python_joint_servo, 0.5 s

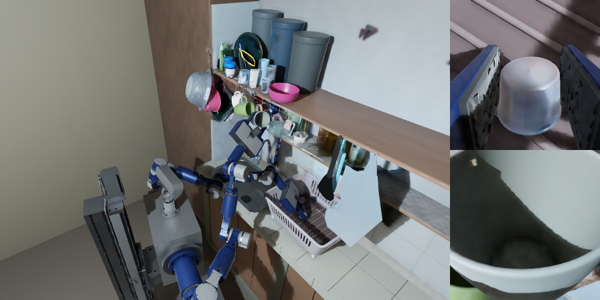R joints -20 135 75 -78 -13 48 58, 547 187 162, 76 58 28, 55 -36 -76, 76. L joints -159 -121 114 -40 -15 69 2, 722 -51 -303, 47 -47 -74, -70 -72 1, 31. Torso joints 354. Base. Head 13 15. Camera -26 -796 765, 31 76 -56, 93 -38 0
right.servo_j([-0.357, 2.362, 1.303, -1.360, -0.229, 0.843, 1.020])
right.gripper.move(0.076)
left.servo_j([-2.776, -2.119, 1.984, -0.698, -0.261, 1.211, 0.042])
left.gripper.move(0.031)
torso.move(0.354)
base.move(0.000, 0.000, 0.000)
head.move(0.219, 0.270)

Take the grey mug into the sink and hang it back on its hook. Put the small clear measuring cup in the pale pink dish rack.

right.servo_j([-0.374, 2.353, 1.289, -1.363, -0.223, 0.826, 1.021])
right.gripper.move(0.071)
left.servo_j([-2.738, -2.118, 1.994, -0.727, -0.243, 1.206, 0.040])
left.gripper.move(0.026)
head.move(0.218, 0.269)
